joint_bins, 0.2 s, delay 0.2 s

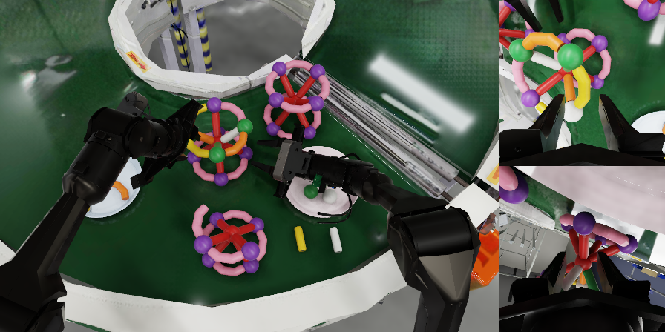R joints 7 124 -65 -71 -53 15, 462 -59 65, 47 81 -34, -86 34 -37, 38. L joints -27 108 -101 -4 62 -71, 429 79 175, 36 -23 -90, -66 63 -42, 38. Camera 52 -24 838, 44 -2 -90, -6 -100 -1

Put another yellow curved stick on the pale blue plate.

128 128 128 128 128 128 116 128 129 127 128 128 128 109
